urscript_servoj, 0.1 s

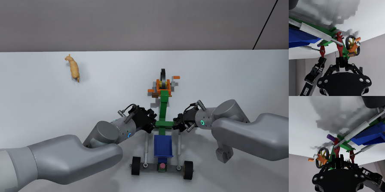R joints 101 31 -117 -93 -65 -35 15, 495 -23 110, 35 38 -85, -71 71 3, 14. L joints -100 45 120 -106 84 -20 -17, 501 66 125, 55 -47 -70, 71 70 9, 13. Camera 110 81 1052, 44 0 -90, 1 -100 0
servoj([1.7706, 0.5412, -2.0479, -1.6279, -1.1382, -0.6032, 0.2654]) # right
rq_move(206) # right
servoj([-1.7447, 0.7898, 2.0918, -1.8579, 1.4584, -0.3434, -0.2905]) # left
rq_move(207) # left

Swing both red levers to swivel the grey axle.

servoj([1.7731, 0.5420, -2.0432, -1.6263, -1.1398, -0.5966, 0.2753]) # right
rq_move(207) # right
servoj([-1.7427, 0.7925, 2.0940, -1.8636, 1.4592, -0.3468, -0.2879]) # left
rq_move(218) # left
